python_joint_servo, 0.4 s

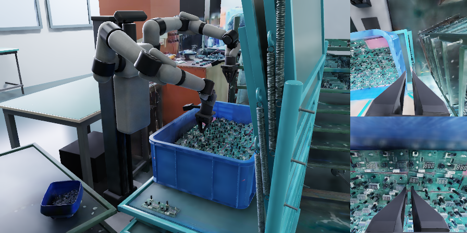R joints -71 8 -87 -84 -19 -26 -70, 312 110 146, -15 -3 -99, -14 99 -1, 10. L joints -79 89 -74 -98 -107 -74 19, 278 460 313, 1 4 -100, 6 100 4, 14. Camera 916 -975 666, -54 77 -34, 82 57 0
right.servo_j([-1.242, 0.132, -1.520, -1.475, -0.328, -0.454, -1.217])
right.gripper.move(0.010)
left.servo_j([-1.375, 1.548, -1.293, -1.703, -1.866, -1.291, 0.325])
left.gripper.move(0.014)

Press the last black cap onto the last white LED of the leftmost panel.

right.servo_j([-1.229, 0.129, -1.523, -1.465, -0.341, -0.461, -1.209])
right.gripper.move(0.009)
